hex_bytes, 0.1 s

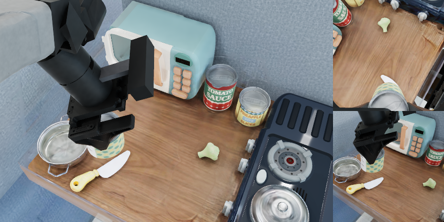R -109 498 330, 40 92 2, 1 2 -100, 63. Camera 623, 0 81 59, 100 0 0

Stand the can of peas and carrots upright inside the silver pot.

75A7C17B77DB80684AB0D
